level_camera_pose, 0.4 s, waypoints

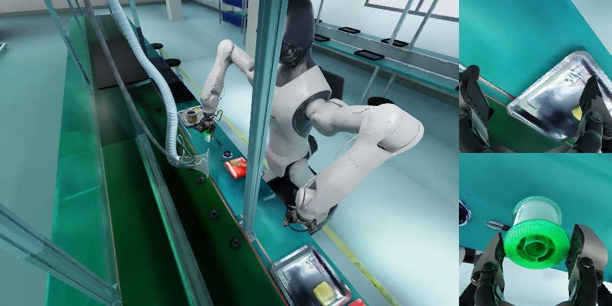R -142 881 1121, -8 99 -12, -75 1 66, 71. L 301 849 443, 5 98 17, 96 0 -29, 99. Camera 985, 0 69 73, 100 0 0
R465720530492599488425501566071 L575712361505598517596500471099

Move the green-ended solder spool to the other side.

R451724549488599493459501591050 L575712361505598517596500471100
